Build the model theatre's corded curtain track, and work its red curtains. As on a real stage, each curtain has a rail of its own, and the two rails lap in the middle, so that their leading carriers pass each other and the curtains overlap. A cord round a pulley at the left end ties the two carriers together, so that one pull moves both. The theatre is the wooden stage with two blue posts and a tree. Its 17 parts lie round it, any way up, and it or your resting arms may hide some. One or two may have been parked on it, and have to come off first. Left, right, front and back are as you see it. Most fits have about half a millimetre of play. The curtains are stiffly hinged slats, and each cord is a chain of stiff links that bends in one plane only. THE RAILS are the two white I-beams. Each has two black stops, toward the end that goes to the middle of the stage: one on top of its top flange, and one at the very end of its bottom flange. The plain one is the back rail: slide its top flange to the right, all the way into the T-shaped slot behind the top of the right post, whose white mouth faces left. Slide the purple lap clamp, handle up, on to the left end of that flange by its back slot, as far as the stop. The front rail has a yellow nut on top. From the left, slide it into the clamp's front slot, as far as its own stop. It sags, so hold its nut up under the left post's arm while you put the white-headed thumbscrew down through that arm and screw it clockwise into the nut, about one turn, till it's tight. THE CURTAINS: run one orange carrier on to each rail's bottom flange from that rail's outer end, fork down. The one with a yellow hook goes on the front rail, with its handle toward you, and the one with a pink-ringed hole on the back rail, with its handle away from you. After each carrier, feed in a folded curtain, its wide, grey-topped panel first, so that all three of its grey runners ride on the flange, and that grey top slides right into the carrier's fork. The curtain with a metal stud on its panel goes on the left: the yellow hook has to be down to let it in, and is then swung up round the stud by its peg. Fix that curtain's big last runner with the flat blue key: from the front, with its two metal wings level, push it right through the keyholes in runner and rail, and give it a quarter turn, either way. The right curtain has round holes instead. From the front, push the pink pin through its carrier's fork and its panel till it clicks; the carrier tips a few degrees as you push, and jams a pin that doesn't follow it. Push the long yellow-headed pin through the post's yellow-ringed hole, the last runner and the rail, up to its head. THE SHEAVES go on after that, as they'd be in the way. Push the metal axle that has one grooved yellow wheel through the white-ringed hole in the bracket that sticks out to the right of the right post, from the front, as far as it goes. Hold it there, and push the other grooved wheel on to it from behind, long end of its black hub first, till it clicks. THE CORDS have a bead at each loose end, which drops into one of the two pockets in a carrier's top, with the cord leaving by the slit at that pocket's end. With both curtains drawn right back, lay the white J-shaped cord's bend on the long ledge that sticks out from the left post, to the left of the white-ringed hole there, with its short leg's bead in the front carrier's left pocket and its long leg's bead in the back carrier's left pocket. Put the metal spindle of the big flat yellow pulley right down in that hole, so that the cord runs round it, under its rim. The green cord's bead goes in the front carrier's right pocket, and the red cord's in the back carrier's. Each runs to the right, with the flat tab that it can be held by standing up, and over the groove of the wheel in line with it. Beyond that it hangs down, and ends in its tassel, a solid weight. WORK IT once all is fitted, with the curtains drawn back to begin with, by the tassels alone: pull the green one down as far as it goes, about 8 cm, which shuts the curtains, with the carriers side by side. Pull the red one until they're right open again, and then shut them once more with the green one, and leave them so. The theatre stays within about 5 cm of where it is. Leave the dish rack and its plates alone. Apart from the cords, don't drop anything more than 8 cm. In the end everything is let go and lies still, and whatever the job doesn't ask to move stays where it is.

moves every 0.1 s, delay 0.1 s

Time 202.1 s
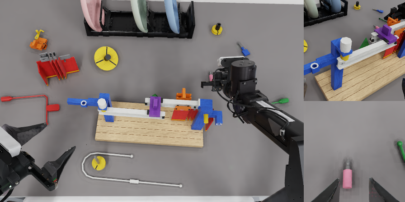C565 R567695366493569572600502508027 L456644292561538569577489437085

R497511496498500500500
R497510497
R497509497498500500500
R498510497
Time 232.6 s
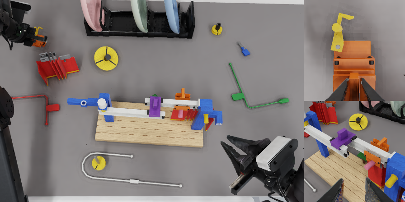C565 R548645295437540567576512564020 L407694396511591540596500473007

L501486496
L501498496
L500502498
hold
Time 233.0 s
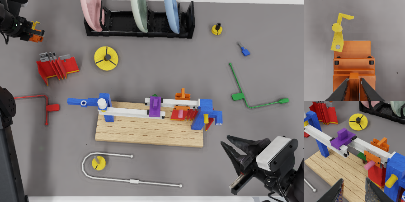C565 R548645295437540567576512564020 L407689395511591539596500473007

hold
hold
hold
hold
hold
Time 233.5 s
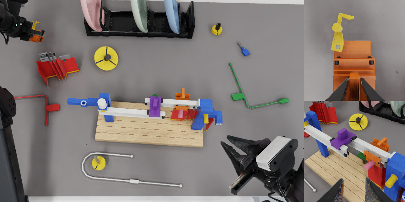C565 R548645295437540567576512564020 L407688395511591539596500473007

hold
L518487496501506505494
L536474492502511511494
L548463488505515515494
L548459486507516516494
L539464482506515516494
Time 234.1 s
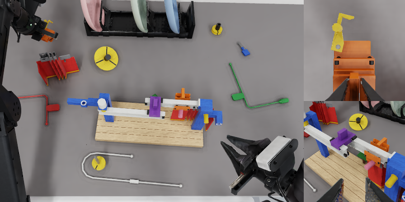C565 R548645295437540567576512564020 L422680391506592540591511460007

L535466479506514516494
L529471478506512515494
L526474480506511513494
L521477481506509511494
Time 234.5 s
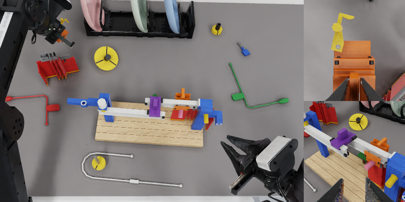C565 R548645295437540567576512564020 L436669382498589545579529446007

L519478479506509511494
L520477477506509511494
L519478478506509511494
L516480476506509511494
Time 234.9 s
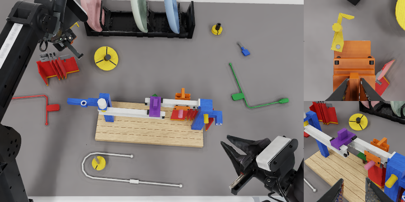C565 R548645295437540567576512564020 L445662373492586550566542438007

L514481473507509511494
L513481474507508510494
L512482473506510511494
L510484470505511513494
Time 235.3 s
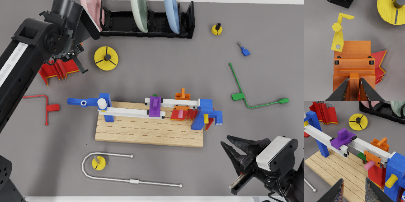C565 R548645295437540567576512564020 L451657362488582556552553433007

L507488477504508510494
L506489477504509511494
L506491473503511514494
L507491469502514516493
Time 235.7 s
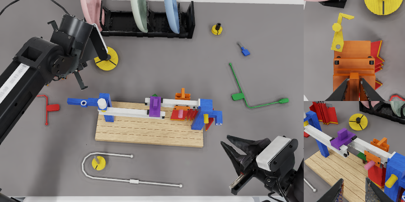C565 R548645295437540567576512564020 L455654351485578561534562429008

L504492470501513517493
L501494471500513517494
L499495472499513517493
L497495473500513518493
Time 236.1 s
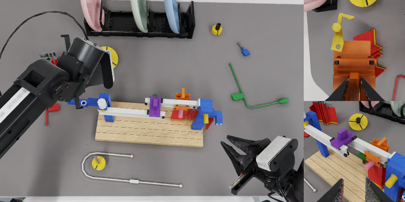C565 R548645295437540567576512564020 L457652340482575564507565425008

L497495473500513518494
L496495474500513518494
L494495475500513517494
L493496476501513517494
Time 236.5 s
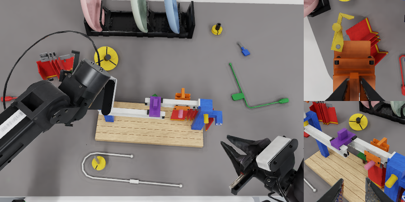C565 R548645295437540567576512564020 L457652330478572566479563425008

L493496477501513518494
L492496478501513518494
L491496478501513518494
L490496479502512518494
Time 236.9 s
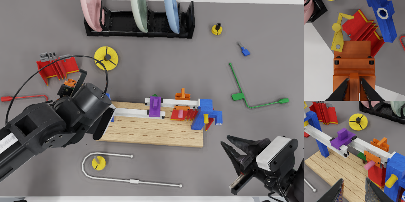C565 R548645295437540567576512564020 L456651321476567570454556431007

L489496480502512518494
L489497482502512518494
L489497484503512518494
L490499486503513518494
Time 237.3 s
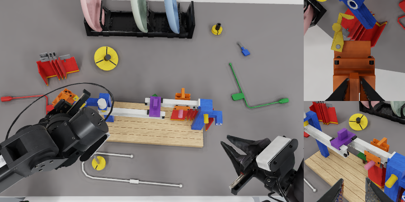C565 R548645295437540567576512564020 L453651313475561575432544441007

L492500487504513518494
L496502490505514518494
L499504492505514517493
L505508495506514515493
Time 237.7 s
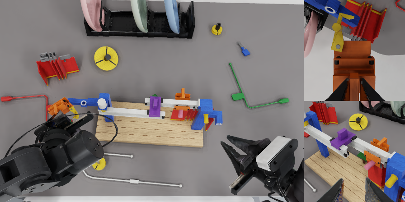C565 R548645295437540567576512564020 L451653308477554581415529457008

L509512497506515514493
L514515501507515512493
L517516503508514509493
L515513504507511507493
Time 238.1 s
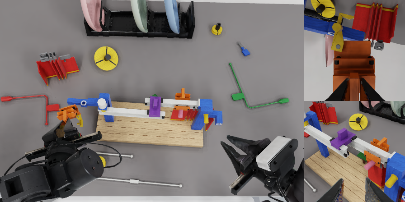C565 R548645295437540567576512564020 L455661307486546588404516476008

L511509503507509506493
L508506502507508505493
L506506501507507505493
L505505500506505504493
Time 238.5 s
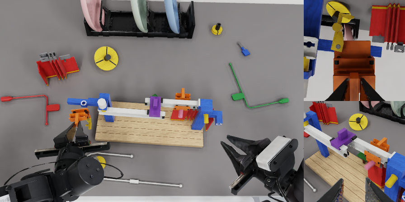C565 R548645295437540567576512564020 L459667308494540592401509490008

L504504500506504503493
L502503501506504503493
L501502501506504503493
L501502501505504503493
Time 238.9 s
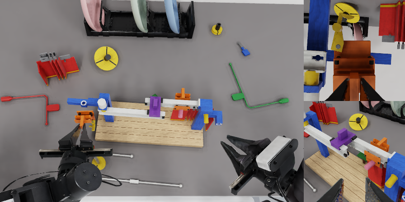C565 R548645295437540567576512564020 L461670308499535594400504498008

L501502501505503503493
L501503501505503503493
L501503501505504503493
L501501504504503502493
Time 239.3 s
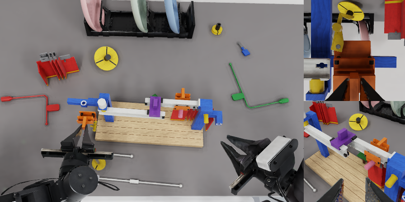C565 R548645295437540567576512564020 L462673308503531595400499503008

L501498507503501501493
L500497508
L500497507
L500498507
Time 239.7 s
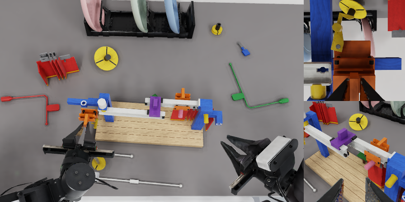C565 R548645295437540567576512564020 L463674311504529596400497505008

L499498504
L499497501
L498498500
L498498500
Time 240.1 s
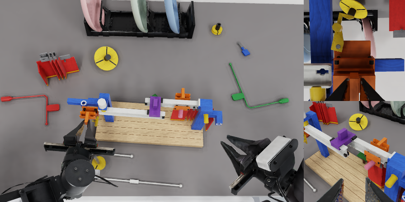C565 R548645295437540567576512564020 L463674312504529596400497505008

L498497500
L498497500
L498498500
L499498500
hold
